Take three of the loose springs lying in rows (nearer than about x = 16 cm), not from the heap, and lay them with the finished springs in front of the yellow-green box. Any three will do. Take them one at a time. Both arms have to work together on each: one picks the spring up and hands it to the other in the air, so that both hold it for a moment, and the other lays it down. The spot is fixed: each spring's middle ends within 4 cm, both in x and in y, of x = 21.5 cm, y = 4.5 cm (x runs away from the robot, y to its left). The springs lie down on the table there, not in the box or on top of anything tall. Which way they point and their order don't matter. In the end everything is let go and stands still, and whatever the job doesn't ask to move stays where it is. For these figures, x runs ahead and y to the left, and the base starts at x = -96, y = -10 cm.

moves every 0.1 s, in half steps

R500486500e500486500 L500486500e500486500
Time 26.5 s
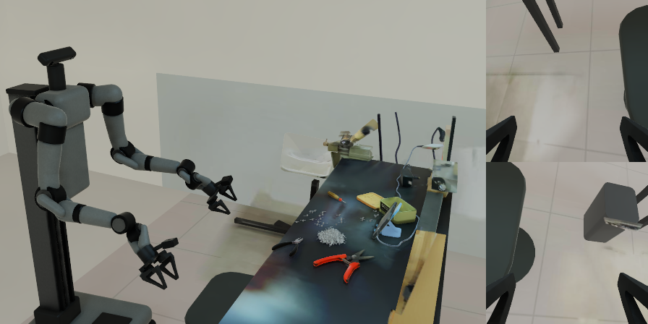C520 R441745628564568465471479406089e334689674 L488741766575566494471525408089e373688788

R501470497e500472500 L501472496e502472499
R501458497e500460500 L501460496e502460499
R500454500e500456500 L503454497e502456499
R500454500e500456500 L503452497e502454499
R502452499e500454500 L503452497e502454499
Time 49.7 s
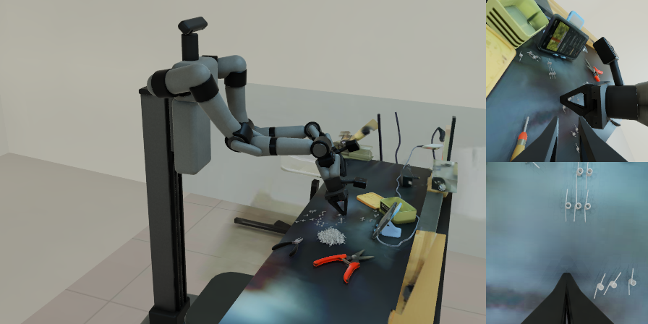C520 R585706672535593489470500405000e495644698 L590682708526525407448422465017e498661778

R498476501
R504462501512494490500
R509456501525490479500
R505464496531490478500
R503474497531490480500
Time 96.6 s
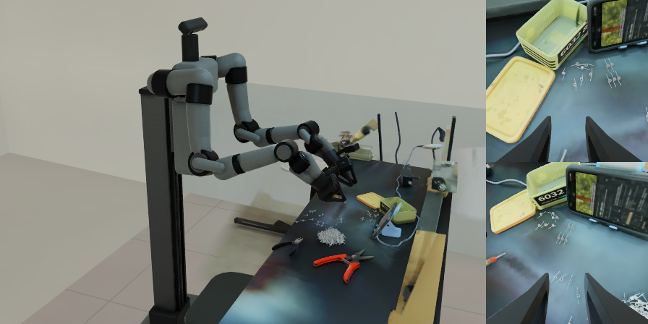C520 R580680652572562531514531406031e466655665 L596685692561565455440500420029e502657763

L490504503
L492510501
L492512502
L492512502
L492512501
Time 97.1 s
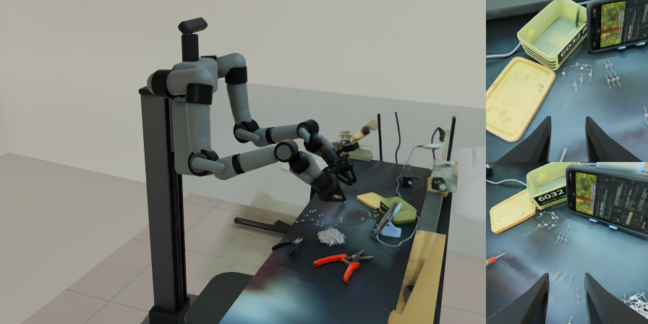C520 R580680652572562531514531406031e466655665 L596685692560566455440500420029e502658763

L494510500
L498506501
L498504501
hold
hold
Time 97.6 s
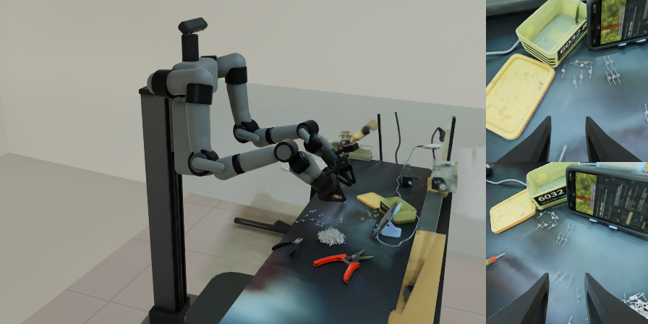C520 R580680652572562531514531406031e466655665 L595686692560566455440500420029e502658763

hold
hold
hold
hold
hold
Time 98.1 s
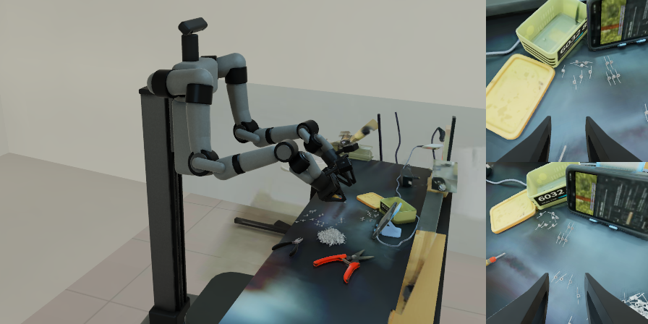C520 R580680652572562531514531406031e466655665 L595686692560566455440500420029e502658763

hold
hold
hold
hold
hold
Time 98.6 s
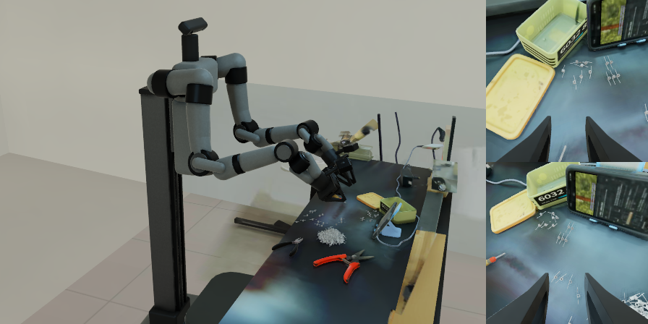C520 R580680652572562531514531406031e466655665 L595686692560566455440500420029e502658763

done
